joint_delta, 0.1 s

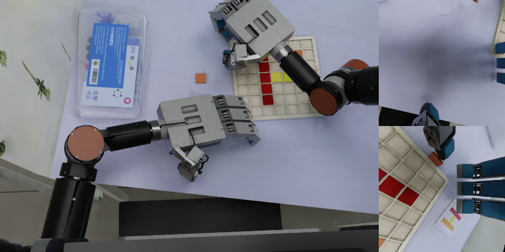R joints -37 89 136 44 -66 -61 -20, 548 -76 39, 13 6 -99, -99 -6 -14, 18, tips -101 -69 134, -90 -98 127, -65 -114 123, -39 -129 119. L joints -82 -112 -76 93 -49 -66 -101, 270 -5 33, -12 15 -98, 70 -69 -19, 142, tips -105 37 147, -155 202 129, -125 219 128, -94 233 127. Camera 85 36 907, 28 -1 -96, -4 -100 0

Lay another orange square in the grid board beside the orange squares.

R504495503527523500472514t500503502i495493505m496493505r496493505 L500500500500500500500501t500500500m500500500r500499500
